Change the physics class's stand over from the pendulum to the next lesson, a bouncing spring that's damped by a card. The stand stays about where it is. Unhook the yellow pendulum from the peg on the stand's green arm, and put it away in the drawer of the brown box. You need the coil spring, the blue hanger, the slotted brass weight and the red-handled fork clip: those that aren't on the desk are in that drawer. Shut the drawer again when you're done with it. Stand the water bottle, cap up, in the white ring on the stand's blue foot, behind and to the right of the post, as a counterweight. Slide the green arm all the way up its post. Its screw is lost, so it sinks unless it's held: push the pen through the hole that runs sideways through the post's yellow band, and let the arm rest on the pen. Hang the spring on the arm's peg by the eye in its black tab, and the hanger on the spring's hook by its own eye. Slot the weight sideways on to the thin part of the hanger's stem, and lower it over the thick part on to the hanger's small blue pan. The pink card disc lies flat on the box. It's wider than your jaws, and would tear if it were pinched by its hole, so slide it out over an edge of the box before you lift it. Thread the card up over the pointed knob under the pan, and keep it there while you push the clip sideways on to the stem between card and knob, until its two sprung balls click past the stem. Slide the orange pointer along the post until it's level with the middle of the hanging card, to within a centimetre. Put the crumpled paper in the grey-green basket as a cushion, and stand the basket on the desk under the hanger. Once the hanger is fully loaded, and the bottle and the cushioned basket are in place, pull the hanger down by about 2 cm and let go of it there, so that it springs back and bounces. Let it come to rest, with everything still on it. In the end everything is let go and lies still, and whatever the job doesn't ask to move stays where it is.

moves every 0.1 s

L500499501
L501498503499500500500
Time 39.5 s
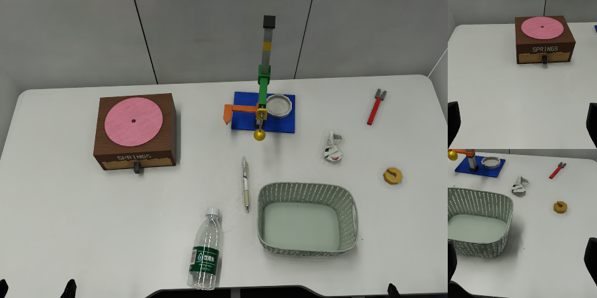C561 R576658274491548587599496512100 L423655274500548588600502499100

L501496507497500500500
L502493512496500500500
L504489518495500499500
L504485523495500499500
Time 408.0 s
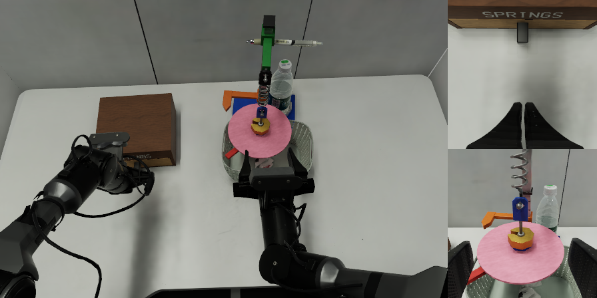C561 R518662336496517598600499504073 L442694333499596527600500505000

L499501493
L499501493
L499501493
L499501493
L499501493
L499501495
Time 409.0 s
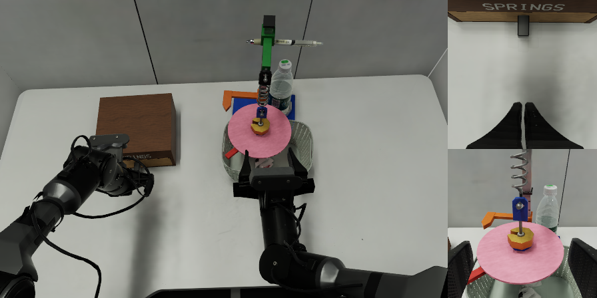C561 R518662336496517598600499504073 L442695332499597525600500505000

hold
hold
hold
hold
hold
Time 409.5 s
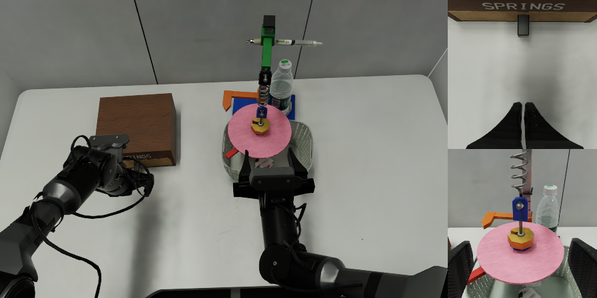C561 R518662336496517598600499504073 L442695332499597524600500505000

hold
hold
hold
hold
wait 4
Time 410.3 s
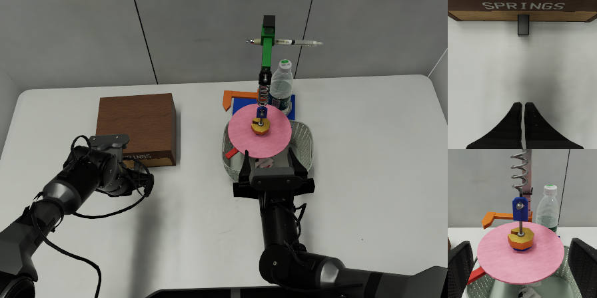C561 R518662336496517598600499504073 L442695332499597524600500505000

hold
hold
hold
hold
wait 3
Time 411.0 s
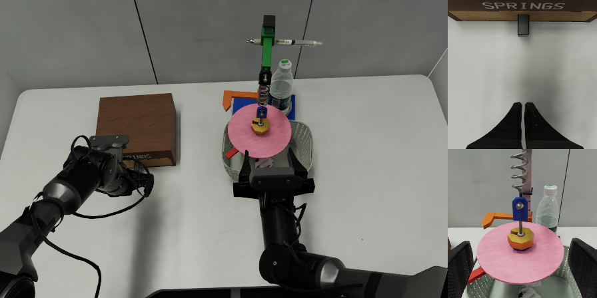C561 R518662336496517598600499504073 L442695332499597524600500505000

hold
hold
hold
hold
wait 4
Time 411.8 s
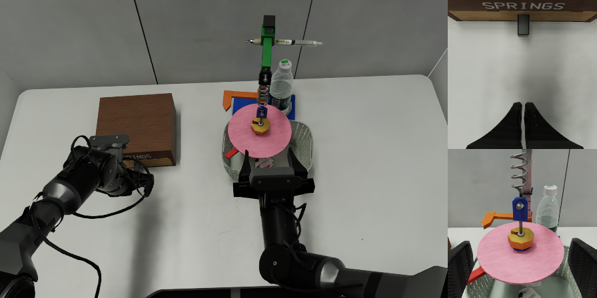C561 R518662336496517598600499504073 L442695332499597524600500505000

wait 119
L500500500500500500540
L500500500500500500540
L500500500500500500540
L500500500500500500538
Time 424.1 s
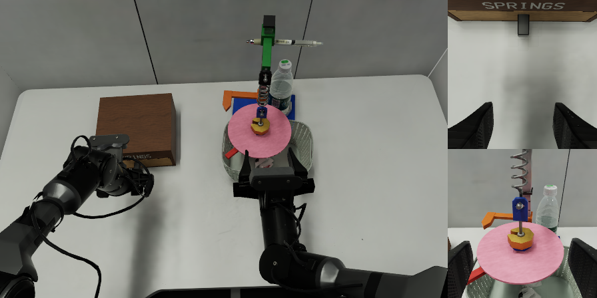C561 R518662336496517598600499504073 L442695332499597524600500505053

L500500500500500500525
L500500500500500500510
hold
hold
